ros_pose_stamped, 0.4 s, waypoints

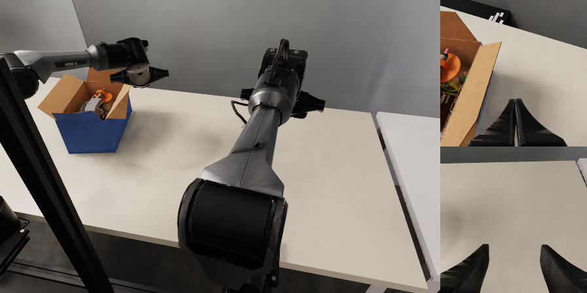R 266 -319 269, 70 -7 -71, -10 -100 1, 54. L 463 104 178, 63 29 -72, 40 -92 -1, 0. Camera -316 -294 630, 75 15 -64, 20 -98 1
right_pose: {position: {x: 0.2664, y: -0.3194, z: 0.2687}, orientation: {x: 0.924, y: -0.042, z: 0.379, w: 0.023}}
right_gripper: {position: 0.0543}
left_pose: {position: {x: 0.4631, y: 0.1043, z: 0.1778}, orientation: {x: -0.908, y: -0.188, z: -0.365, w: 0.082}}
left_gripper: {position: 0.0000}

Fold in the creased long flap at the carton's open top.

right_pose: {position: {x: 0.2664, y: -0.3192, z: 0.2687}, orientation: {x: 0.924, y: -0.042, z: 0.379, w: 0.022}}
right_gripper: {position: 0.0540}
left_pose: {position: {x: 0.4692, y: 0.1114, z: 0.1523}, orientation: {x: -0.902, y: -0.202, z: -0.369, w: 0.095}}
